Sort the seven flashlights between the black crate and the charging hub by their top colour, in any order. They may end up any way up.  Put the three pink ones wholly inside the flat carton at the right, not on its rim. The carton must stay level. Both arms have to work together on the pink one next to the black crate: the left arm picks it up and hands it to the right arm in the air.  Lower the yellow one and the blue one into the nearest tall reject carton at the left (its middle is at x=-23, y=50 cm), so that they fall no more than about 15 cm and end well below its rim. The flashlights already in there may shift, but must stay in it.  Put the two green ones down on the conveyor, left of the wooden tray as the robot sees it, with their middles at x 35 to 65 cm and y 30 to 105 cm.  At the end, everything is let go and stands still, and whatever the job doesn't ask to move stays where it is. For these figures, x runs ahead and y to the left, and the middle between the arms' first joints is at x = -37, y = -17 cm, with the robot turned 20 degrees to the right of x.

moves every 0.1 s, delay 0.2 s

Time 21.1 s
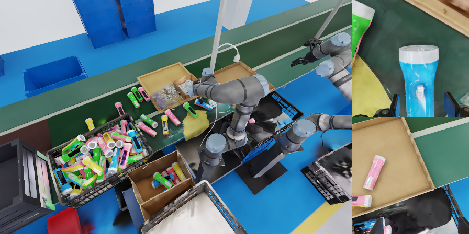C553 R711692505493588547598498519087 L556781499500600500550500587056

L500513499
L500513500
L500513500
L500513500
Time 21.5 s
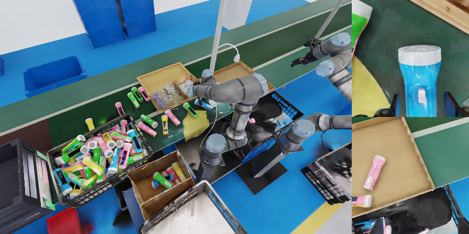C553 R711692505493588547598498519087 L556784499500600500550500587056

L500513500
L500513500
L500513500
L500513500
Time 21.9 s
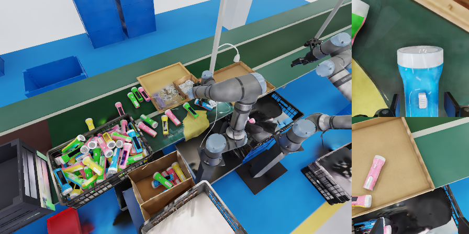C553 R711692505493588547598498519087 L556787499500600500550500587056

L500512499
L500509499500500500495
L500506499500500500495
L500504500500500500491
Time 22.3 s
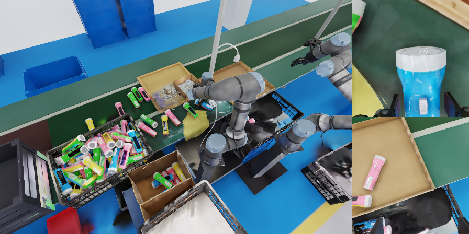C553 R711692505493588547598498519087 L556790499500600500550500587056

L500503500500500500491
L500502500500500500460
L500501500500500500460
L500501500500500500460
